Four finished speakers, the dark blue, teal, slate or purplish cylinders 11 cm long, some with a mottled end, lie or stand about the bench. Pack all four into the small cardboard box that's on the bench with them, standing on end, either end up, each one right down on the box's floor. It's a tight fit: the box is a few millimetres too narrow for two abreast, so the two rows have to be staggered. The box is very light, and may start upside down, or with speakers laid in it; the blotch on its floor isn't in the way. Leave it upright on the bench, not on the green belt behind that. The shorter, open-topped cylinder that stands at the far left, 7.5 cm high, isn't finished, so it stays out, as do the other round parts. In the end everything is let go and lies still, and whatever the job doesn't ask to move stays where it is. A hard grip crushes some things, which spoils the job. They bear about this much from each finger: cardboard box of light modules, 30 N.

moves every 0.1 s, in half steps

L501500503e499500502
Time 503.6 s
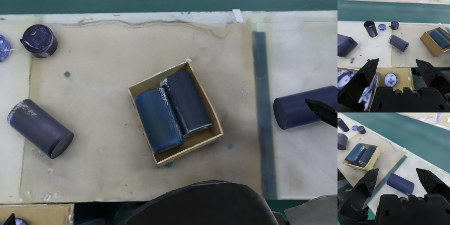C577 R562631296449556565578499563082e581627231 L432640245508559580600497492083e452632187

L504500508503504499500e499504504
L510502514505508498500e497506509
L515502524508512496500e495510513
L518504532508516495500e493514519
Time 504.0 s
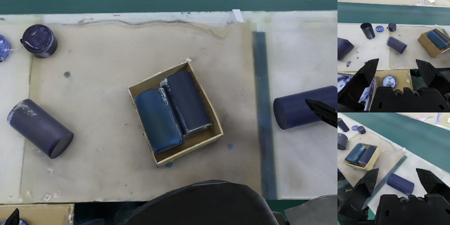C577 R562631296449556565578499563082e581627231 L434640248513556582599495487083e451633189

L526502541511520493500e491516526
L532502548513524494500e491518531
L538502554515528495500e492520535
L545500559517532493500e490522541
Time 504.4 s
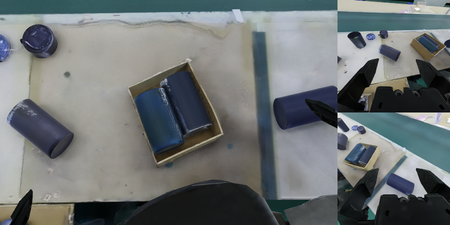C577 R562631296449556565578499563082e581627231 L439640256528548583596492472083e450637195

L554496564517536493500e489522547
L562492569519540494500e487520553
L570488570520544497500e487518559
L581486570522548497500e490516562
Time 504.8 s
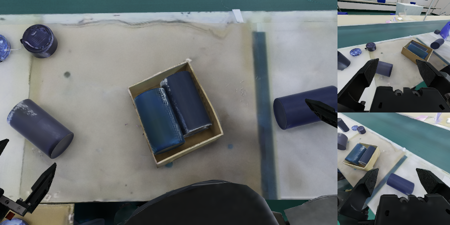C577 R562631296449556565578499563082e581627231 L448638267547537580588493452083e448640203

L591480567523552500500e490512569
L598476565525554502500e491508573
L606472559525556507500e491502578
L614470549524558509500e492496580
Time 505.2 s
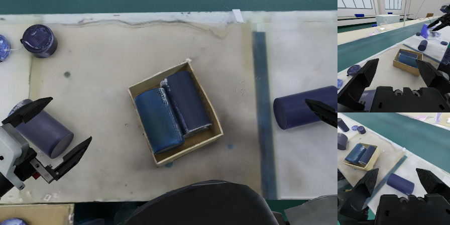C577 R562631296449556565578499563082e581627231 L465633280573525564565504424083e446641218

L622470540526560511500e494490581
L625472530526562516500e498484582
L629474519527564518500e499478585
L630478506526564522500e504472584
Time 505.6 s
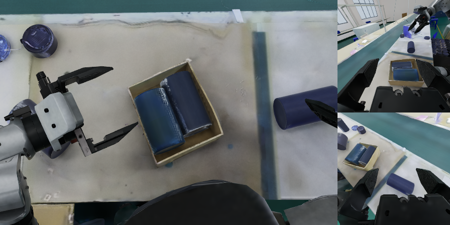C577 R562631296449556565578499563082e581627231 L485628286590523537533521408083e445638232

L627486495527562527500e507466581
L621494482525562530500e508458579
L613504475526560533500e512452574
L603514467525560537500e513448571
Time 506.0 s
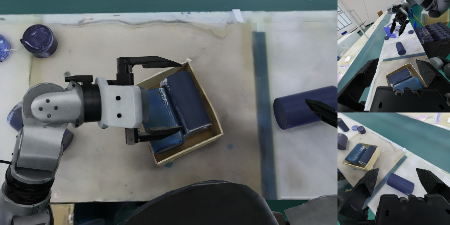C577 R562631296449556565578499563082e581627231 L504627284593536508493537407083e446631246

L592524463526558539500e517444566
L576534461526554541500e519438560
L560544464527552544500e521436554
L542550466525548547500e523434549
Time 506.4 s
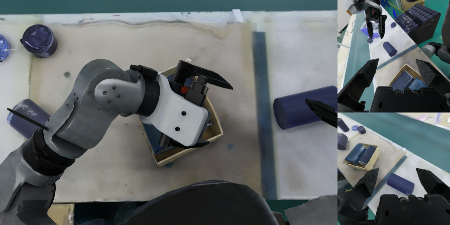C577 R562631296449556565578499563082e581627231 L514631280582556488459543419083e449622255

L527554472525546547500e525432543
L509558480525540549500e526432535
L495558490523536549500e526432528
L481554500523532549500e527432525
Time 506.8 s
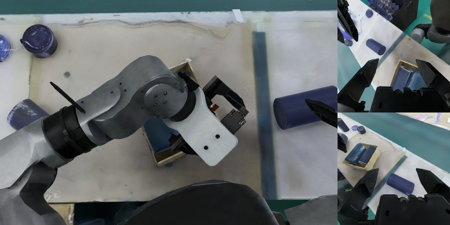C577 R562631296448556565578499563082e581627231 L516640277557579479429535439083e453610262

L469550508523528549500e527434518
L461542514522526546500e527436514
L454536522522522546500e526440509
L447528528520518544500e526442505
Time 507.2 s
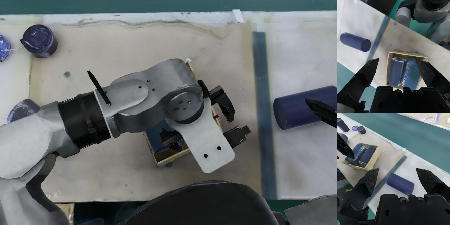C577 R562631296448556565578499563082e581627231 L508648279525595482411515457083e457598265

L444518533521516542500e523446502
L443510535520512539500e522450499
L445504535519510535500e520454497
L449498537516508531500e518458496
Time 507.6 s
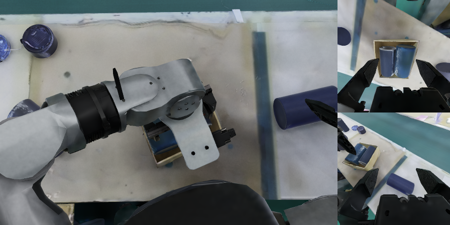C577 R562631296448556565578499563082e581627231 L499650283501599490407498465083e461591265

L454492534516506527500e517464495
L461488533515504523500e515470495
L467486526513504517500e511474493
L476486525512504513500e510478495
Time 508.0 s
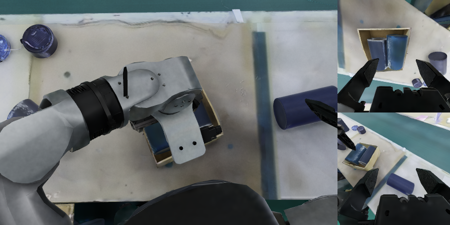C577 R562631296448556565578499563082e581627231 L492649287488599495407487466083e463586264

L486488521510502508500e508484496
L496488518509502505500e507490498
L502488513508502503500
L503486514506502500500
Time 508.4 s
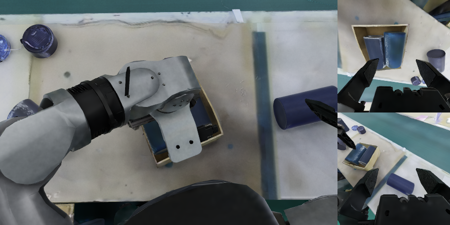C577 R562631296448556565578499563082e581627231 L490649287486599496407485467083e463585264

L503486514506500500500
L503486514506500500500
L503490510
L502494505
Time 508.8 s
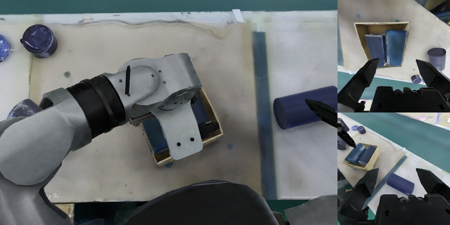C577 R562631296448556565578499563082e581627231 L491648289486599498407486467083e464585264

L501498504
hold
hold
hold
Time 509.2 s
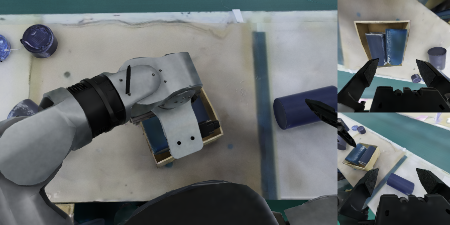C577 R562631296448556565578499563082e581627231 L491647289486599499407486466083e464585264

hold
R487500500500490500500
R476498502502478501500
R467498503502470501500
R465498502502468501500
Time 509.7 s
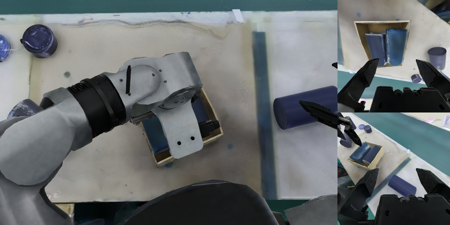C577 R558631297441556558570499572082e582627233 L491647289486599499407486466083e464585264

R463500502501468503500
R465502502501468503500
R465502502502468501500
R468504501502468501500
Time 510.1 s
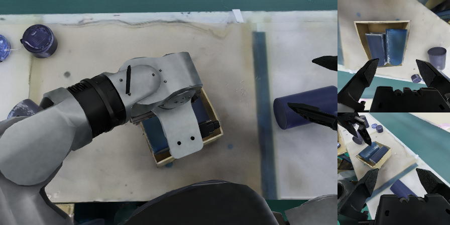C577 R551631297430554547555499584082e583626237 L491647289486599499407486466083e464585264

R466504500502470501500e510482519
R468506501502470501500e510480520
R464504500502468501500
R463506502501468503500
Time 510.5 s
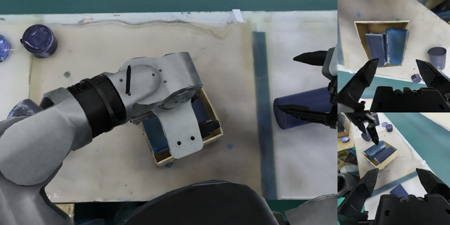C577 R545632298423554534539498592082e584624240 L491647289486599499407486466083e464585264

R463506502501468503500
R466510500501470503500
R468512499502470501500
R478508501502478501500e506480519
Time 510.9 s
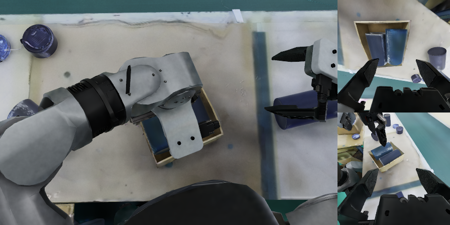C577 R539634298417552520522498597082e584623246 L491647289486599499407486466083e464585264

R478508501503478499500e507478522
R474506501501476503500
R468508501501472504500
R477506500501480503500
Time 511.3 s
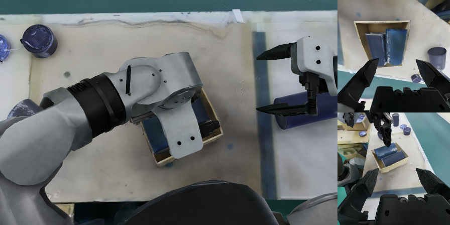C577 R534636299414551509509498600082e584621251 L491647289486599499407486466083e464585264

R479510499502480501500
R476510502503476499500e497486531
R471510504504472499500e494484540
R478508501502478501500
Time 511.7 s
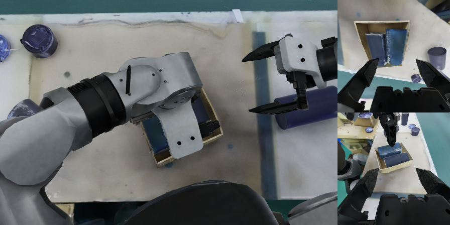C577 R530638299415552497495497600082e583620256 L491647289486599499407486466083e464585264

R477510500501480504500
R476510502501478503500
R471514502502474501500
R478514501502478501500e487492531
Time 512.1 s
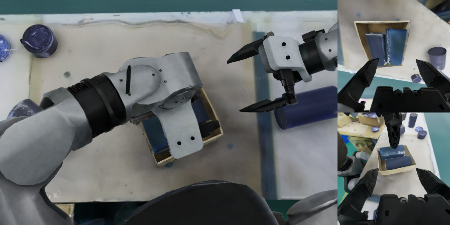C577 R525640299415551486482496598082e580621262 L491647289486599499407486466083e464585264

R479516499502480501500e488490528
R477514500501482503500
R470512502501482504500
R473514503501482503500
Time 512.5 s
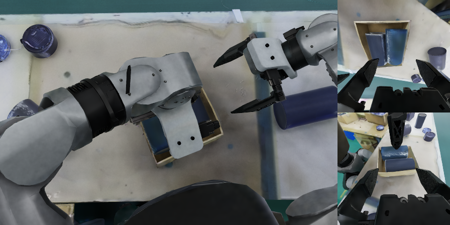C577 R521644299417550476471497596082e577622266 L491647289486599499407486466083e464585264

R482510502502486501500
R483508505502492501500e491490518
R483506505e497486514
R482504504
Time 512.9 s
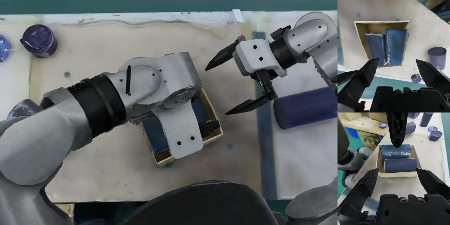C577 R518647298419551472466498594082e575622269 L491647289486599499407486466083e464585264

R480504503
R481502506
R482500508
R484500509
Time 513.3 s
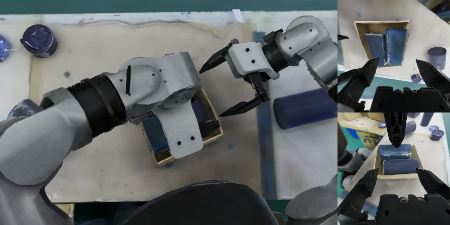C577 R516649298418550472466498594082e574623270 L491647289486599499407486466083e464585264

R485498507e496490511
R487498508e498488510
R487496506
R485496505
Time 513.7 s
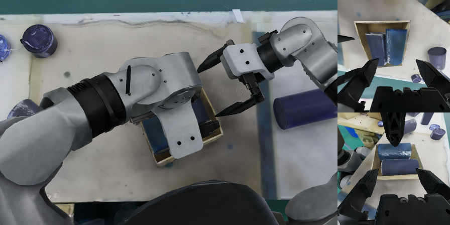C577 R514651299419551472466498594082e573622271 L491647289486599499407486466083e464585264

R485494507
R485494507505500504500
R486496510
R487496508
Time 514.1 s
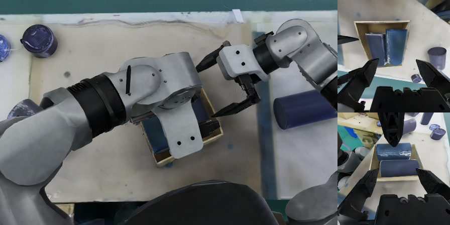C577 R513652299418551472466498594082e572623271 L491647289486599499407486466083e464585264

R485496507
R485496507
R487494508
R491492507e497490509
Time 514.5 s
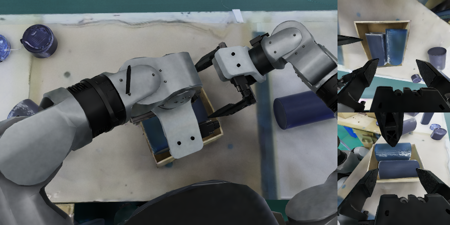C577 R511653299418551472466497594082e571624272 L491647289486599499407486466083e464585264

R493490508e499490508
R494488506
R493486508
R493486508
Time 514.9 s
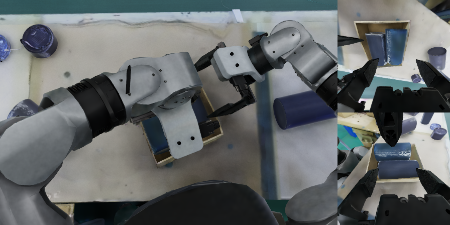C577 R511653299419551472466497594082e571623272 L491647289486599499407486466083e464585264

R495488507
R499492504
R499494504
R499496502
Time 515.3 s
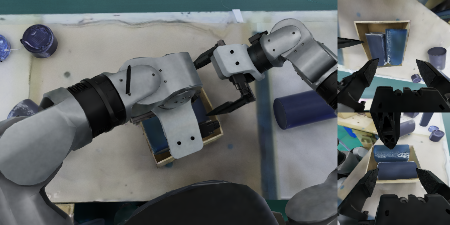C577 R511652299418550473466496594082e571623273 L491647289486599499407486466083e464585264

hold
hold
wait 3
R500502500500498500500 L500502500500500500481
R498502499503496499500 L500506500500500500481
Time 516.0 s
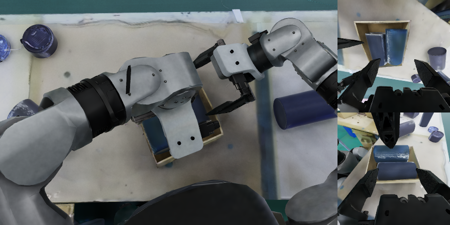C577 R510651300418550473466495594082e571622273 L491647289486599499407486467070e464585264

R498504499504494499500 L498508499499500502489
R497506497505494498500 L498510499
R497506497505492498500 L498510499
R495504496505492498500 L497510501
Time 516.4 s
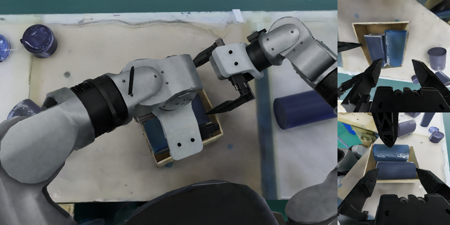C577 R510651300419552472463492593082e571622273 L491649289485599498407485468064e464585264

R496504494505492498500 L497512501
R496504494503494497500 L497512501
R496504494503492499500 L497510501499500502500
R495502496504492499500 L497508501
